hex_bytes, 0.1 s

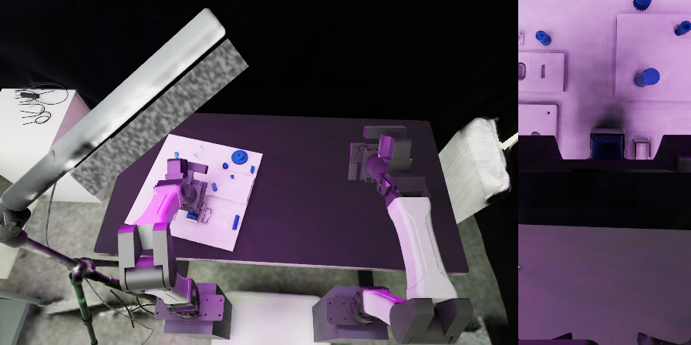R 282 760 440, 0 66 75, 100 0 -1, 73. L -235 960 410, 9 92 37, 97 0 -24, 30. Camera 998, -2 87 50, 100 2 0

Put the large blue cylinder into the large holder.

800800800800800800025800800800800800800CD8
